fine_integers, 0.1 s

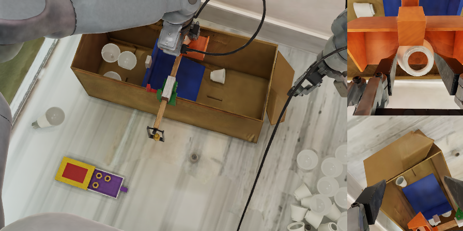R 538 -185 330, -2 19 -98, -91 41 10, 75. L 634 123 217, 25 0 -97, -1 100 0, 46. Camera 110 -14 1211, 29 9 -95, 30 -95 0
53772,-18534,32992,-16436,25564,2634,7520,63377,12336,21667,-180,28841,-43,4647

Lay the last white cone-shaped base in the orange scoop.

53765,-18561,32984,-16424,25568,2641,7570,63297,12291,21845,-186,28839,-36,6352
